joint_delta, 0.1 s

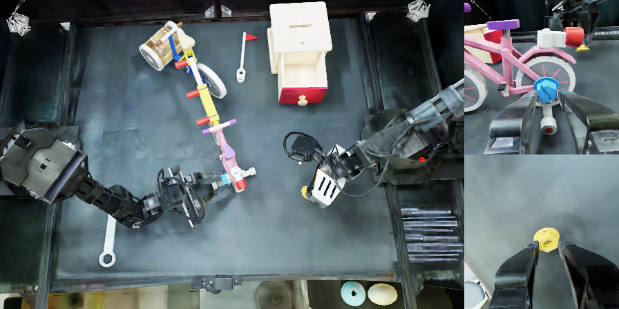R joints 25 -16 57 -7 28 65, -112 -219 47, -10 33 -94, 82 -51 -27, 22. L joints -31 39 37 -53 -81 16, -81 1 46, 35 -94 -1, -93 -35 -7, 24. Camera -290 -27 914, 30 0 -95, -3 -100 -1

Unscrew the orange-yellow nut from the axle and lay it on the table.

R508547439522575571478 L500500500500500500476
